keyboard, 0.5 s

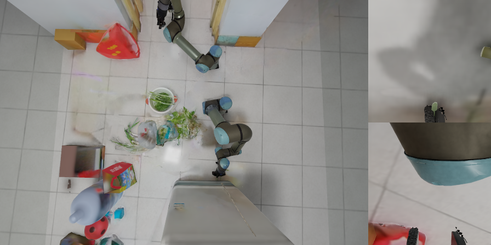R -208 1110 891, -32 94 -12, 37 1 -93, 32. L 324 1424 -428, -2 80 -60, 100 0 -4, 3. Camera 1446, 0 100 7, 100 0 0

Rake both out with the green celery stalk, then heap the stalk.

R> x1 L> d12 s12 e11 x3
